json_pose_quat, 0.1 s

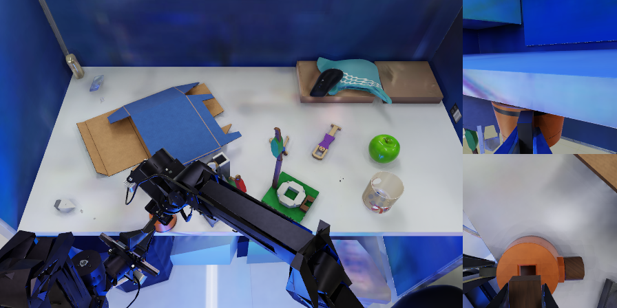R 389 145 78, 27 40 -88, 82 -58 -1, 20. L 353 179 19, 79 -56 -26, 58 81 0, 9. Camera -6 3 854, 57 -3 -82, -6 -100 0
{"right": {"position": [0.389, 0.145, 0.078], "rotation": [0.117, -0.861, -0.444, -0.219], "gripper": 0.020}, "left": {"position": [0.353, 0.179, 0.019], "rotation": [0.580, 0.241, 0.756, -0.185], "gripper": 0.009}}

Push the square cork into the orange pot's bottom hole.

{"right": {"position": [0.390, 0.146, 0.072], "rotation": [0.118, -0.861, -0.442, -0.224], "gripper": 0.000}, "left": {"rotation": [0.580, 0.241, 0.756, -0.184], "gripper": 0.000}}
